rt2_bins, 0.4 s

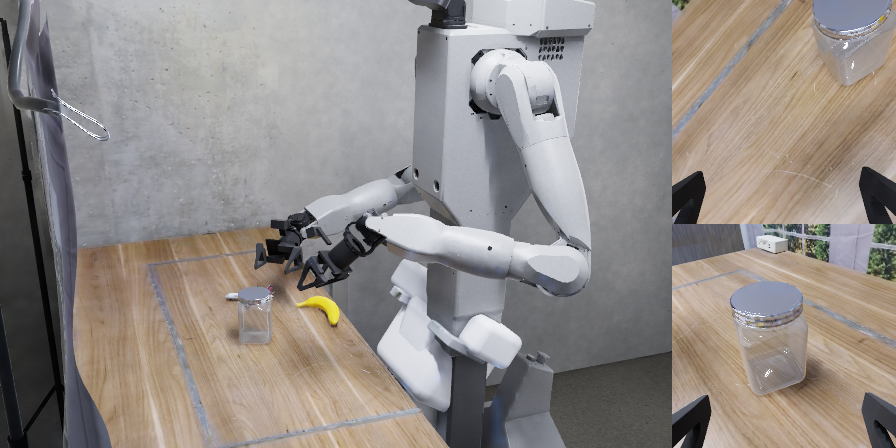R 518 -172 136, 63 74 -24, 76 -65 -3, 89. L 504 131 213, 64 -31 -71, -68 -65 -33, 89. Camera 1013 1698 968, -32 -88 -34, -94 34 0

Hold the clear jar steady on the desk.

0 148 147 104 133 119 180 3 144 96 124 156 152 83 2
